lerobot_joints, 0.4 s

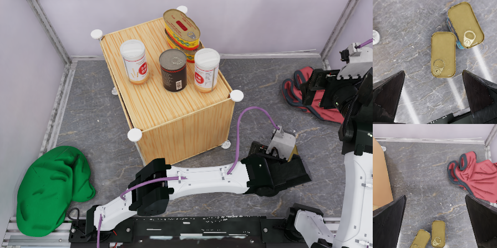R joints -16 57 73 -36 -21 -4, 308 -330 359, 94 10 -31, 9 -99 -4, 84. L joints -82 133 122 -47 -42 -47, 174 -224 133, 71 -30 -64, -37 -93 1, 84. Camera -156 1 961, 50 3 -86, 1 -100 -3
{"right_j1.pos": -15.5, "right_j2.pos": 56.6, "right_j3.pos": 73.1, "right_j4.pos": -35.6, "right_j5.pos": -20.7, "right_j6.pos": -4.4, "right_grip.pos": 100, "left_j1.pos": -82.1, "left_j2.pos": 133.3, "left_j3.pos": 122.0, "left_j4.pos": -46.6, "left_j5.pos": -42.1, "left_j6.pos": -47.0, "left_grip.pos": 100}

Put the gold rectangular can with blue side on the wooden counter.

{"right_j1.pos": -15.5, "right_j2.pos": 56.5, "right_j3.pos": 74.5, "right_j4.pos": -34.9, "right_j5.pos": -21.0, "right_j6.pos": -5.5, "right_grip.pos": 100, "left_j1.pos": -82.6, "left_j2.pos": 139.9, "left_j3.pos": 128.7, "left_j4.pos": -48.4, "left_j5.pos": -41.7, "left_j6.pos": -47.2, "left_grip.pos": 100}
